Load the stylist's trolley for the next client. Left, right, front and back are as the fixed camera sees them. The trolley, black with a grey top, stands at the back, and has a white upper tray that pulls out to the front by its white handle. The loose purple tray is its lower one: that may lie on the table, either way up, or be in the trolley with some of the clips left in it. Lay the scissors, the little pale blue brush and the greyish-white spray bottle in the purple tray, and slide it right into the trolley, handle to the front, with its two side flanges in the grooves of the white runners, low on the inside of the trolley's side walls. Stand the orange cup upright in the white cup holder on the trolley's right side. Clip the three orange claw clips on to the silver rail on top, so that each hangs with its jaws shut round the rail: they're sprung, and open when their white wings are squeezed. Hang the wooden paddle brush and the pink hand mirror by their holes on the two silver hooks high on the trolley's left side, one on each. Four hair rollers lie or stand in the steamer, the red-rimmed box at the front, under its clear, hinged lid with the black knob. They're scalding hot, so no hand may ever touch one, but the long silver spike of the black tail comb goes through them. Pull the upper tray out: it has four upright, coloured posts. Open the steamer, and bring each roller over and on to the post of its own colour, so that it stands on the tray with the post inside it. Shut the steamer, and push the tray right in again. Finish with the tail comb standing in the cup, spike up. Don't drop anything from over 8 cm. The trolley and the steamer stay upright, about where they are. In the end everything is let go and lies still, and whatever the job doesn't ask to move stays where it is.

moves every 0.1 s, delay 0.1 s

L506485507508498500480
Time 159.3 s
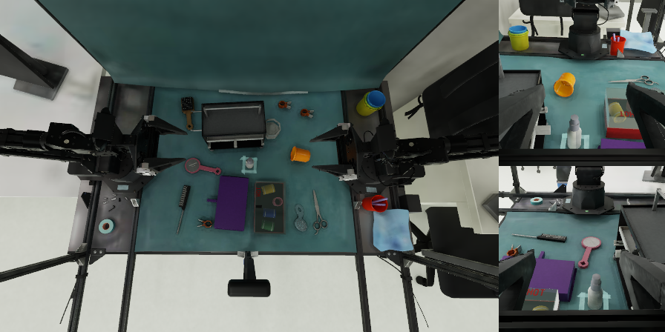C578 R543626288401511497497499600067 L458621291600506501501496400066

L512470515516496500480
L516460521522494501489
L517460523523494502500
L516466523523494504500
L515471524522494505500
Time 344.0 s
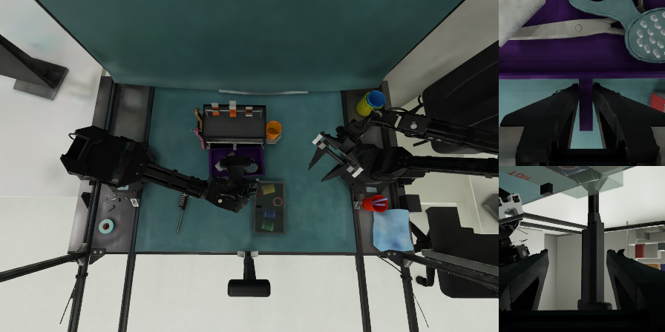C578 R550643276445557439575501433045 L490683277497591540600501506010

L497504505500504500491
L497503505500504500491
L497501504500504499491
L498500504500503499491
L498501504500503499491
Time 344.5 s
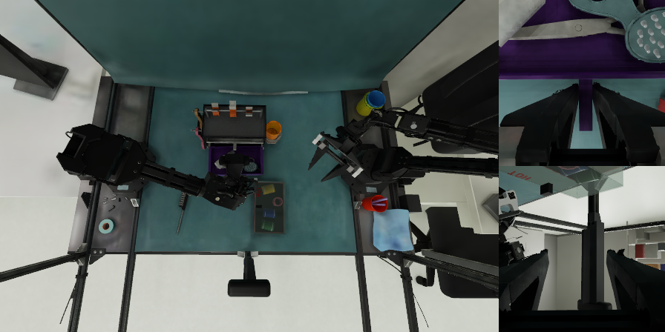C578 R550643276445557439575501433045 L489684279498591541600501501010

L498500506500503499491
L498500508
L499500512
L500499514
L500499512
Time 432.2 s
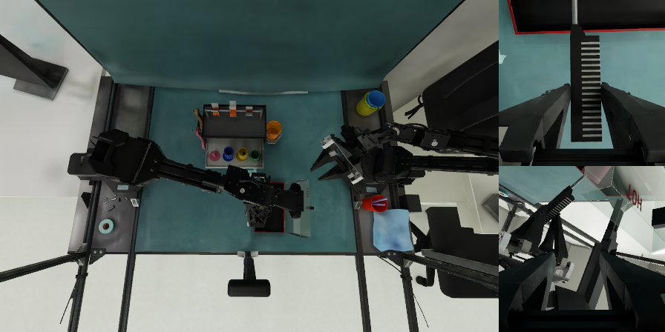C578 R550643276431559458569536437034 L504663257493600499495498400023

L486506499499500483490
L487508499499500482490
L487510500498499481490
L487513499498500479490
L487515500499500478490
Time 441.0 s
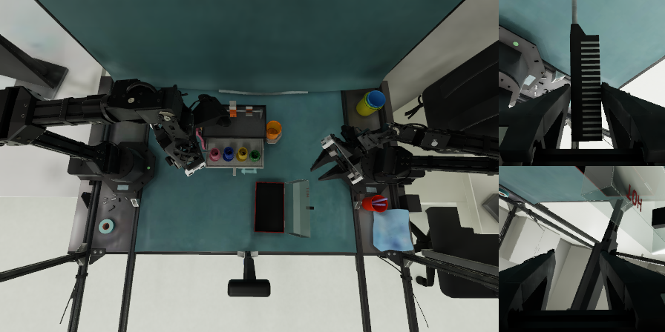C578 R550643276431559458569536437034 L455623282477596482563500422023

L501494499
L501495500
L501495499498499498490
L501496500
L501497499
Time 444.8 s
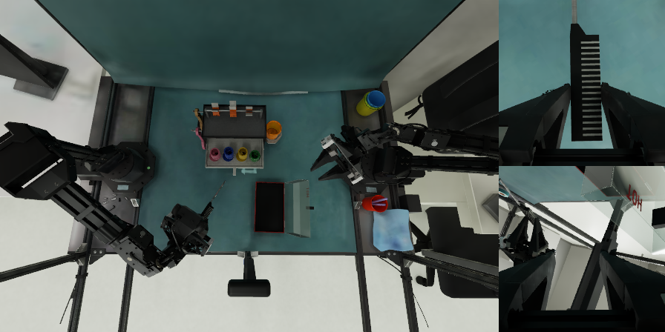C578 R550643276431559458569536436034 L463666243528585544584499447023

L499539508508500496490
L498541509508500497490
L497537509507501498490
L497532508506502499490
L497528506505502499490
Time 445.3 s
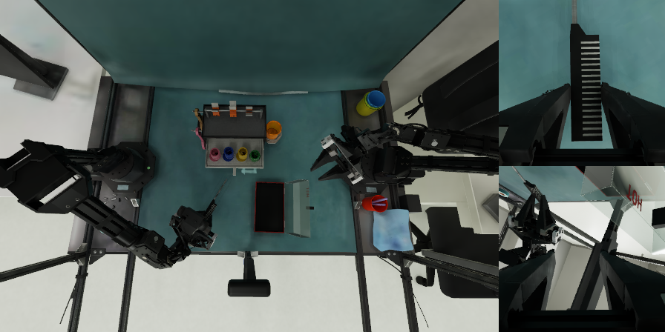C578 R550643276431559458569536436034 L464680245532580550586498449023

L496522505505502500490
L496518504504502500490
L495516503503502500490
L494515503503503501490
L494514503503503501490
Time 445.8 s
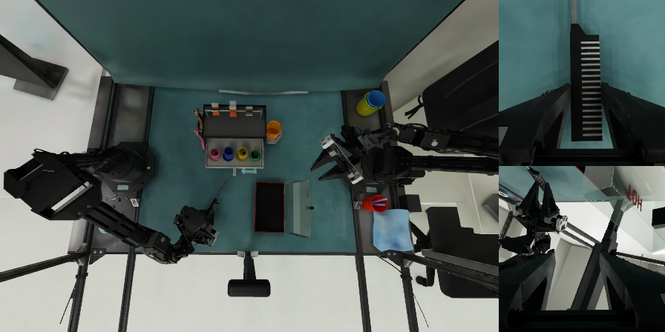C578 R550643276431559458569536436034 L465687246533579552586497449023

L495513503503502501490
L495513503503502501490
L495513502503502501490
L495510503504502501490
L495507503503502501490
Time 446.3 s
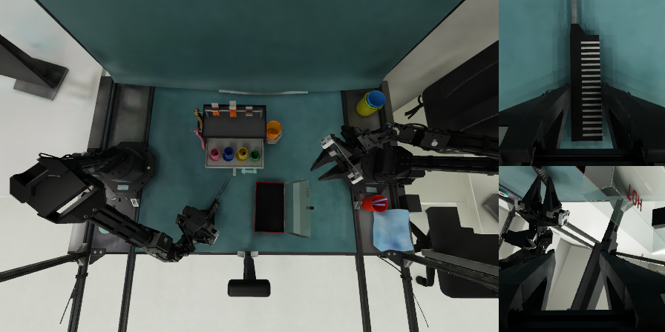C578 R550643276431559458569536436034 L465691246533579552586498449023

L495505503503502501490
L495504503503502501490
L495503503503502501490
L495504503503502501490
L496502502503501501490
L497501502
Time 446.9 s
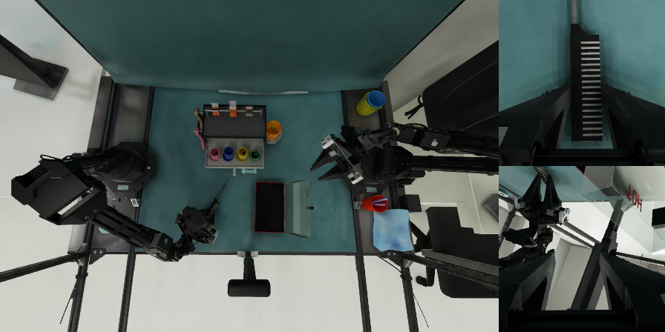C578 R550643276431559458569536436034 L464692247533578553585499448023

L498501502
hold
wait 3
L500500499500501500518
L500500500500500500518
L500500499499500500514
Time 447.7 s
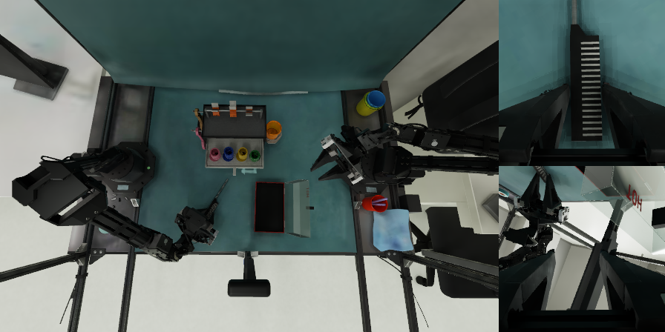C578 R550643276431559458569536437034 L463693247533577554585500448032

hold
hold
hold
hold
L495486492
L490472484500499499500
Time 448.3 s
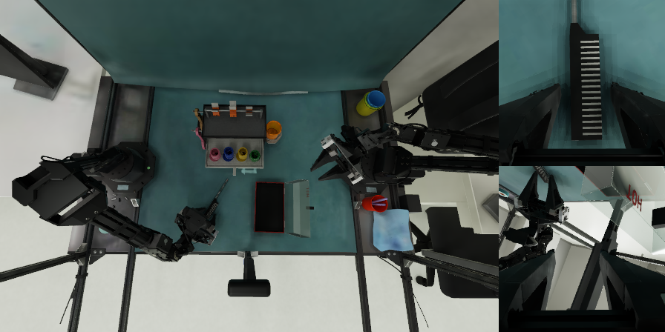C578 R550643276431559458569536437034 L463693247532578554585501448040

L501461492503494498500
L514457504506490496500
L525463519508486496500
L529470528508485496500
L527478527507487496500
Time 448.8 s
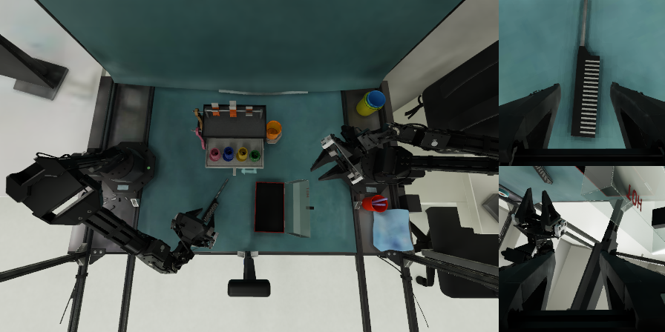C578 R550643276431559458569536436034 L465680248527572564591503458040

L527482527507488497500
L528482528508487497500
L527483527508488497500
L527482528508488497500
L527483527507488497500
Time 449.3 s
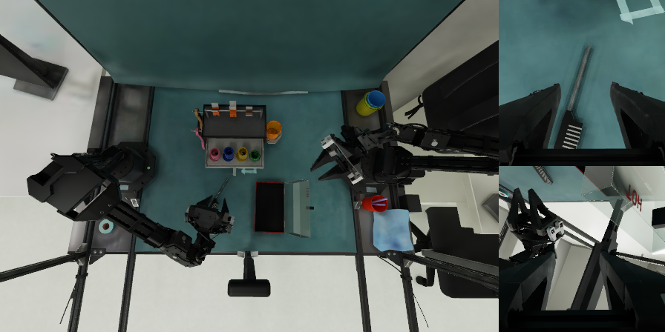C578 R550643276431559458569536436034 L475673260516563576597503477040

L525483525507488497500
L517488518505492498500
L515489515504494498500
L515489513503495498500
L514489513503494498500
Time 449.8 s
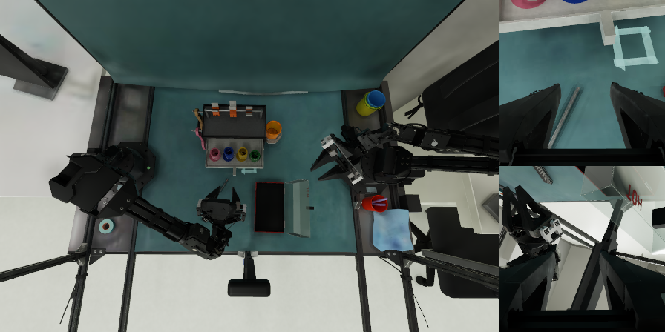C578 R550643276431559458569536436034 L482668268507556583599502490040

L513490514503494498500
L511491511503496498500
L511492509502497498500
L510492508502497499500
L509492509502497499500
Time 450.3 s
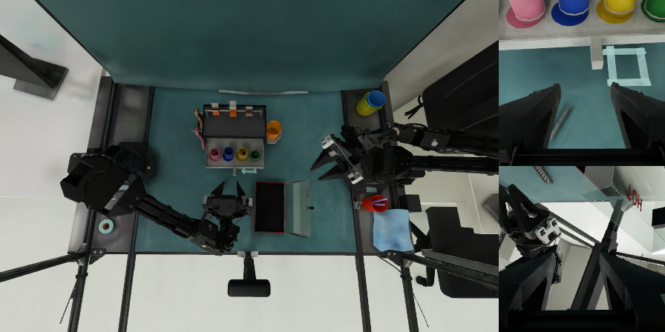C578 R550643276431559458569536436034 L486666272503552585600501496040

L509492509502496498500
L508493508501497498500
L506494506
L505495504
L504495502
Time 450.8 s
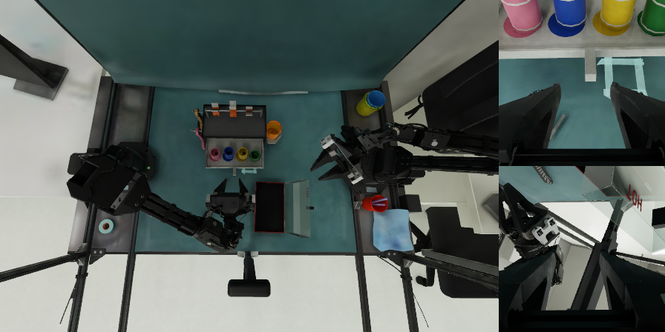C578 R550643276431559458569536436034 L487665274500550586600501499040

L504495502
L504495502
L503496502
L502497502
L501498501
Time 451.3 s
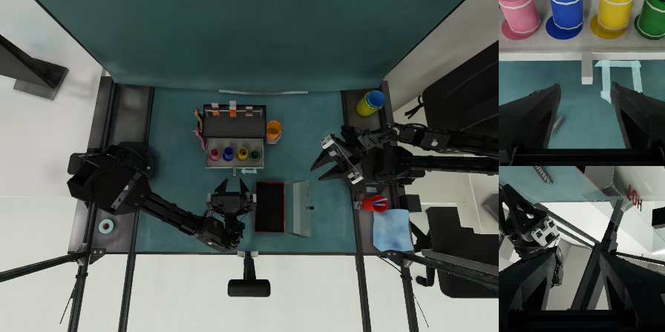C578 R550643276431559458569536436034 L488664275500550586600500499040

hold
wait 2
L501505511500500500492
L501511524500500500492
L500513531
L499510531
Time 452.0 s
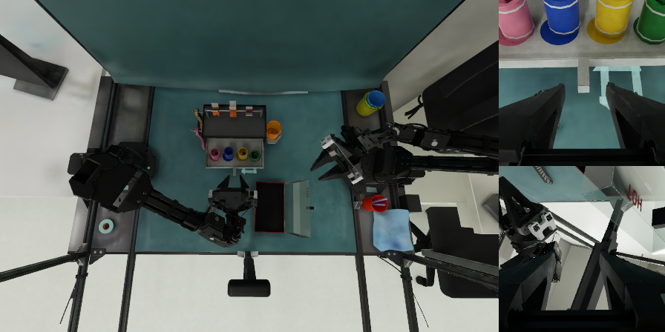C578 R550643276431559458569536436034 L489667279500550587600501499033

L499505530
L499502530
L498499533
L498498537
L498497526
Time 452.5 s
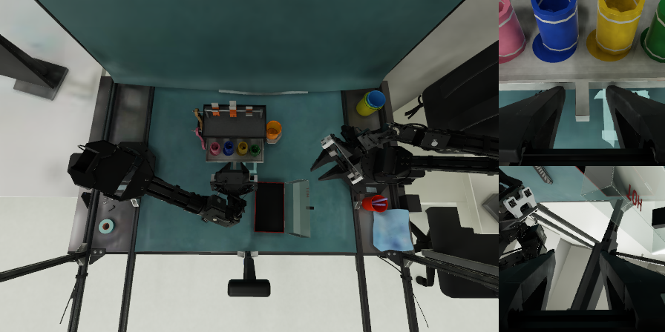C578 R550643276431559458569536436034 L489670292501550586600501499032

L498497523
L498497522
L498497523
L498497518
L498497516
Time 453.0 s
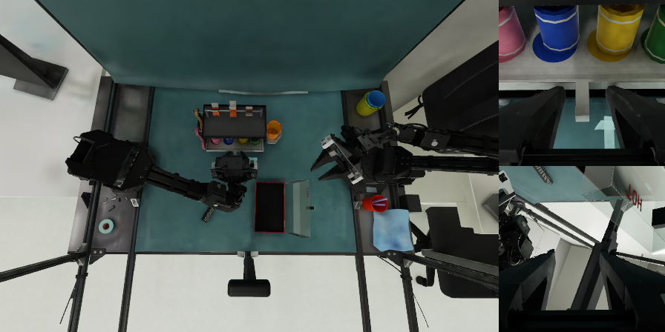C578 R550643276431559458569536436034 L489670302500550586600500500032

L498497513
L498497513
L498497513
L498497513
L498497511
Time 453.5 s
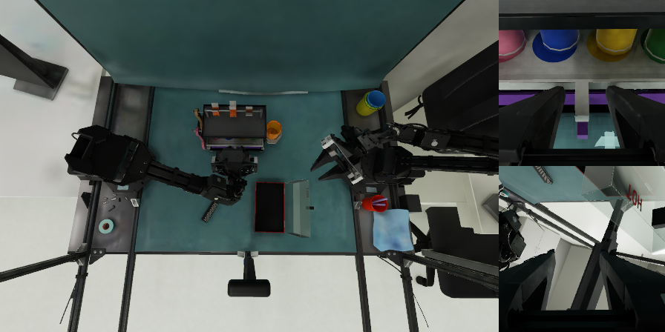C578 R550643276431559458569536436034 L489670306500550586600500500032

L498497512
L497497510
L497497506
L498497504
L497497504
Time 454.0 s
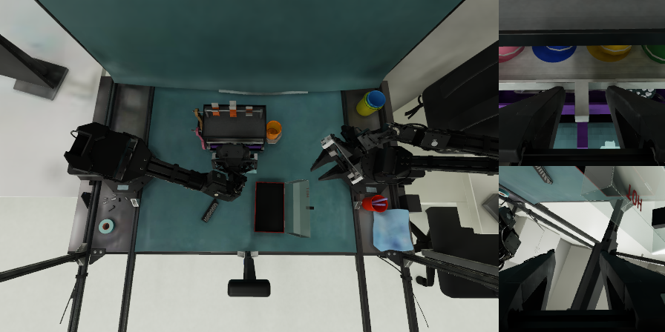C578 R550643276431559458569536436034 L489670309501550586600500499032

L498497503
L497497504
L497497504
L498497503
L500497503
L499498503
L499498503
R491499488499494497500 L498489492
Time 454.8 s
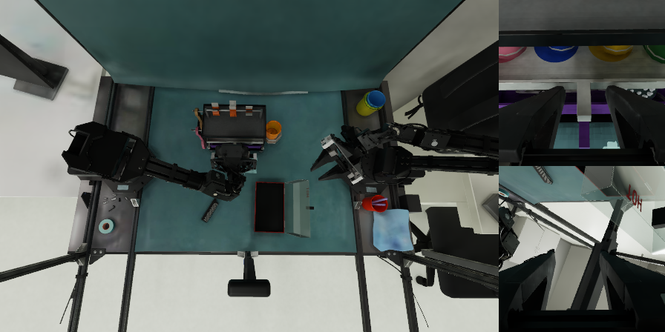C578 R550643276431559458569536436034 L489670309501551586600500499032

R482499476499489495500 L497481481500499499500
R481499472498487495500 L498480477
R480498470498489497500 L494480479496501497500
R478497468498490497500 L488477483493501495500
R476496464498489498500 L483474489491501494500
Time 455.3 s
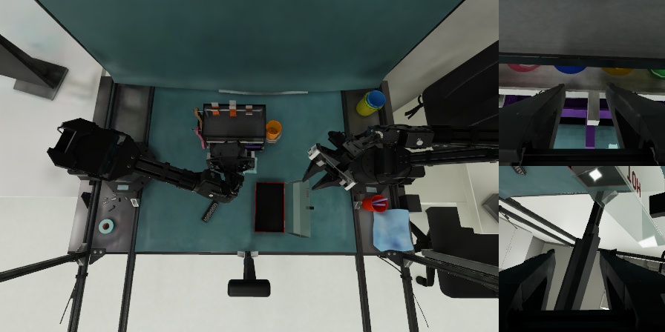C578 R544644267441562448579529446034 L486660307499551586600496504032

R484496475498493499500 L488487490494502497500
R485497476497496500500 L486490494494502497500
R482497471496498500500 L480488497493501496500
R480497463496497500500 L476482500491501494500
R487496473497498501500 L485491498493501497500
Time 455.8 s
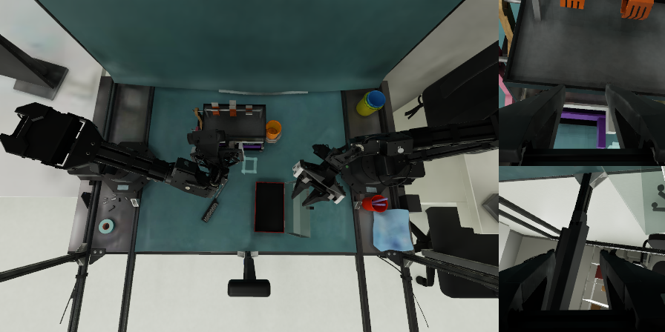C578 R536644255448561440584525452034 L477649308503559581599487506032

R490497476495503501500 L483494499493501496500
R490498473493508501500 L477493499493501495500
R490499470492509501500 L474490501492501494500
R496501474492510501500 L472492501491501493500
R501502481493513500500 L470494501491501492500
